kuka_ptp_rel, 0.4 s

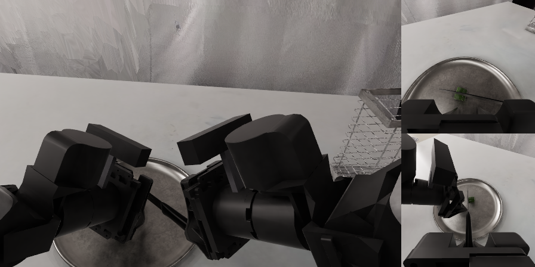R joints 50 91 34 18 2 7, 238 -8 92, 53 58 -62, 69 -72 -8, 14. L joints -33 97 28 32 -2 -1, 311 100 22, 70 -40 -59, -50 -87 0, 40. Camera -9 16 464, 78 -5 -62, 0 -100 8

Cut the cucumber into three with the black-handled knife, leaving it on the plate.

R: PTP_REL {A1 0.10, A2 0.05, A3 0.02, A4 0.02, A5 0.33, A6 0.21}
R: GRIP(0.0)
L: PTP_REL {A1 0.41, A2 -6.40, A3 1.25, A4 -7.80, A5 0.43, A6 0.33}
